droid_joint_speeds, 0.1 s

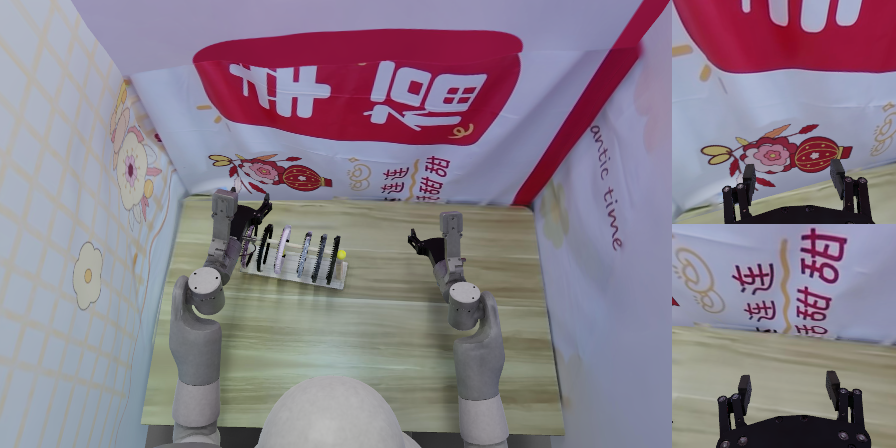R joints 5 14 -6 -111 17 54 -3, 544 -202 176, 85 14 -50, 16 -99 1, 71. L joints -11 13 1 -116 -14 51 -4, 566 217 296, 95 -16 -27, -17 -99 -2, 71. Camera 60 4 1258, 42 2 -91, 3 -100 0

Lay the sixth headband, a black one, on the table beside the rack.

[-0.75, -0.06, -0.44, -0.38, -0.31, -0.82, -0.18, 0.25, 0.00, 0.00, 0.00, 0.00, 0.00, 0.00, 0.00, 0.00]
